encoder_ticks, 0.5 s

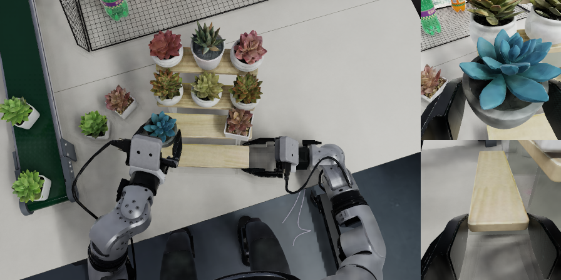R joints -28 -35 21 28 32 -15 71, 279 -71 39, 19 96 -19, 98 -19 -1, 51. L joints -30 30 8 -42 -69 77 34, 332 96 152, 88 -31 -37, -34 -94 -2, 60. Camera 144 29 825, 23 -3 -97, -14 -99 0
1734,1647,2283,2370,2413,1880,2861,51,1703,2387,2140,1576,1262,2925,2432,60

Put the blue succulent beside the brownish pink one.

1734,1647,2283,2370,2413,1880,2861,9,1611,2417,1990,1648,1292,2848,2296,19
